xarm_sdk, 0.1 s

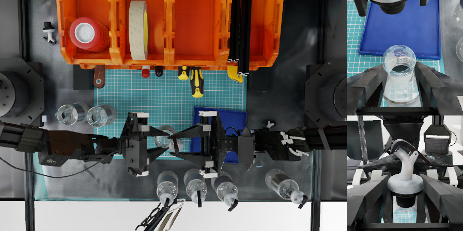R -112 -3 207, -3 98 18, 100 3 -1, 31. L -116 22 125, 0 -84 -54, -100 1 -1, 25. Camera -1 4 866, -7 0 -100, 1 -100 0
right.set_servo_cartesian([-112.0, -3.3, 206.9, -4.4, -79.8, -84.0])
right.set_gripper_position(471)
left.set_servo_cartesian([-115.6, 22.3, 125.2, -179.0, -57.6, -91.3])
left.set_gripper_position(383)

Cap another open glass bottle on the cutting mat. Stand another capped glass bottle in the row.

right.set_servo_cartesian([-111.5, 9.8, 199.6, -4.2, -78.7, -84.5])
right.set_gripper_position(295)
left.set_servo_cartesian([-114.8, 23.2, 123.3, -178.4, -57.1, -91.9])
left.set_gripper_position(200)
